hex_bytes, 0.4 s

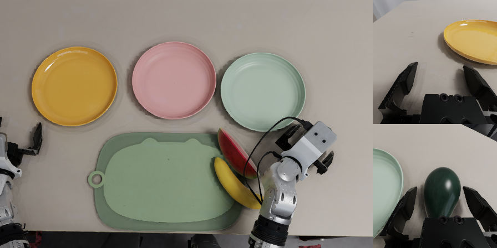R 286 910 241, 62 52 59, 70 -1 -72, 82. L -378 916 281, 9 25 96, 99 12 -12, 82. Camera 932, 0 96 29, 100 0 0

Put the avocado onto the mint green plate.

7F77FF8028057F57F77DA800800800800800800000
